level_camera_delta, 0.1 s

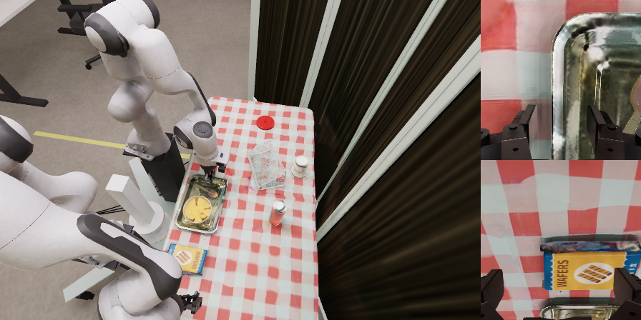R -178 883 90, 8 91 42, -98 0 18, 85. L -127 994 567, 0 100 0, -18 0 -98, 40. Camera 1023, 0 83 55, 100 0 0

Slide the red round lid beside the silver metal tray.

R500500500500500500501 L504480505500500500499
